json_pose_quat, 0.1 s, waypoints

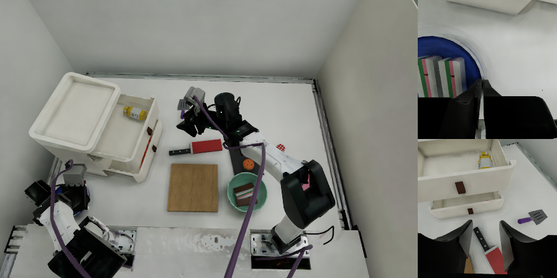R 365 44 240, 35 90 -27, 93 -36 -1, 40. L 139 401 37, 57 0 -82, 1 -100 0, 4. Camera -89 -42 963, 47 0 -88, 3 -100 2
{"right": {"position": [0.365, 0.044, 0.240], "rotation": [0.344, -0.659, -0.447, -0.496], "gripper": 0.040}, "left": {"position": [0.139, 0.401, 0.037], "rotation": [0.000, -0.953, -0.007, -0.301], "gripper": 0.004}}

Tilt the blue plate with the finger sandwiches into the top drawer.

{"right": {"position": [0.365, 0.044, 0.239], "rotation": [0.347, -0.659, -0.449, -0.494]}, "left": {"position": [0.134, 0.395, 0.053], "rotation": [0.002, -0.953, -0.007, -0.302], "gripper": 0.000}}
